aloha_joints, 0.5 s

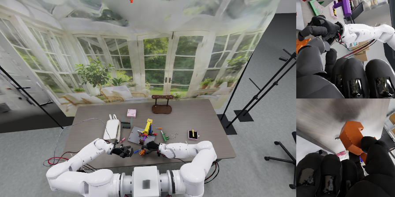R joints -36 -49 -25 -88 -11 -15 -33, 304 21 59, -45 74 -49, -86 -52 1, 16, tips -13 -138 204, -3 -154 195, -10 -118 108, 4 -116 106, 15 -113 97. L joints 53 -18 -17 -103 136 33 66, 290 119 182, 56 -66 -49, -72 -68 9, 13, tips -8 146 195, -1 153 180, -8 128 111, 4 125 96, 20 119 86. Camera -103 -8 1268, 65 -3 -76, -5 -100 -1
[0.933, -0.320, -0.295, -1.800, 2.381, 0.578, 1.159, 0.14, -0.008, 0.146, 0.195, -0.001, 0.153, 0.180, -0.008, 0.128, 0.111, 0.004, 0.125, 0.096, 0.020, 0.119, 0.086, -0.632, -0.848, -0.434, -1.542, -0.190, -0.270, -0.569, 0.16, -0.013, -0.138, 0.204, -0.003, -0.154, 0.195, -0.010, -0.118, 0.108, 0.004, -0.116, 0.106, 0.015, -0.113, 0.097]

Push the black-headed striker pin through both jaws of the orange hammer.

[0.889, -0.483, -0.288, -1.787, 2.553, 0.527, 1.174, 0.00, -0.008, 0.146, 0.195, -0.001, 0.153, 0.180, -0.008, 0.128, 0.111, 0.004, 0.125, 0.096, 0.020, 0.119, 0.086, -0.632, -0.848, -0.434, -1.542, -0.190, -0.270, -0.569, 0.00, -0.013, -0.138, 0.204, -0.003, -0.154, 0.195, -0.010, -0.118, 0.108, 0.004, -0.116, 0.107, 0.015, -0.113, 0.096]
